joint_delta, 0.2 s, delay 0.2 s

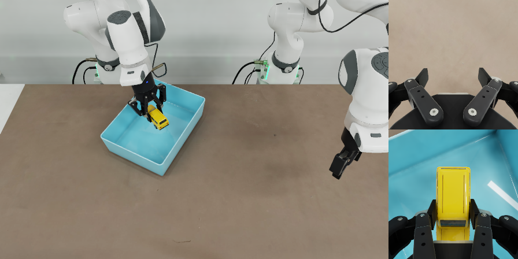R joints 16 -16 13 -151 14 155 -21, 423 -155 104, 26 22 -94, 65 -76 0, 46. L joints -9 14 3 -99 8 120 -45, 666 405 174, 14 12 -98, 63 -77 0, 88. Camera 1066 -26 893, -59 1 -80, 0 100 1

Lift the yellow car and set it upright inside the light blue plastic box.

R507555500473520581476459
